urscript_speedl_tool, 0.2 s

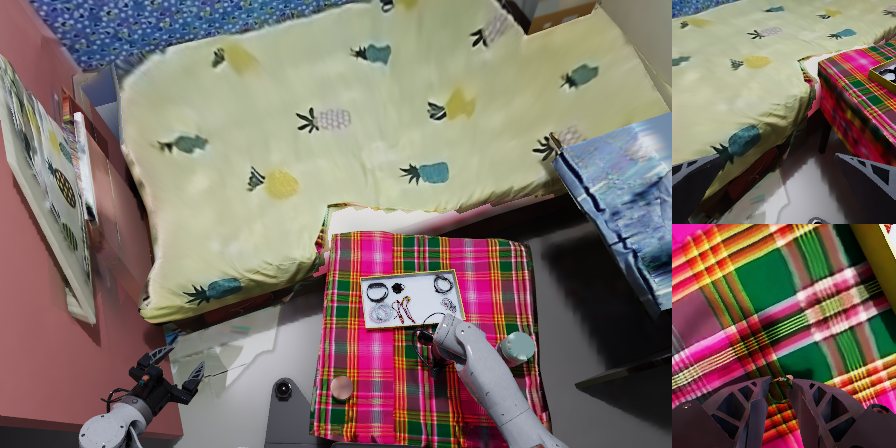R 272 1321 231, 0 100 -1, 49 1 87, 18. L -363 1107 197, 33 59 74, 91 2 -42, 79. Camera 1357, -1 90 44, 100 1 0

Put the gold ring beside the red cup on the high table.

speedl(in_tool([0.000, -0.002, -0.085, 0.00, 0.00, 0.00]), a=5) # right
rq_move(216) # right
speedl(in_tool([0.000, 0.000, 0.000, 0.00, 0.00, 0.00]), a=5) # left
rq_move(0) # left
